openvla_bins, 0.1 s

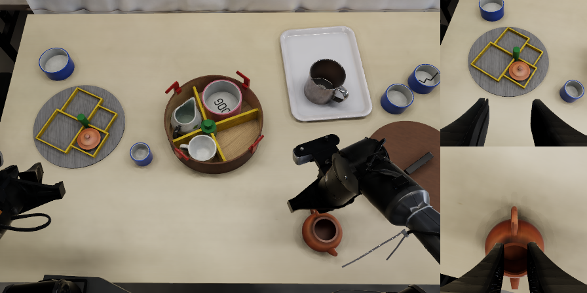R 200 104 748, 2 37 93, 94 -31 10, 20. L -322 42 641, -7 -42 91, 100 -9 3, 36. Camera 849, -1 -37 -93

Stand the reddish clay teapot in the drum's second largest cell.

128 132 136 128 128 128 54 128 128 128 128 128 128 95
